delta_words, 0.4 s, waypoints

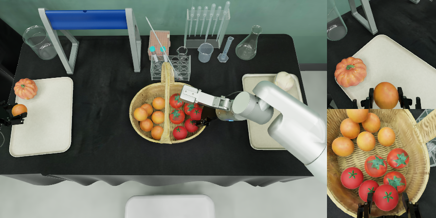R 107 766 275, -40 87 27, 31 -15 94, 58. L -523 769 288, 46 70 54, 77 0 -64, 47. Camera 857, -2 93 35, 100 2 0

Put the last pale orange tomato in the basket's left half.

R right 45 up 44 away 9 tipaway 2 cw 9 tipleft 14 open 2 L right 118 up 47 near 5 tipaway 1 cw 5 tipright 1 close 44
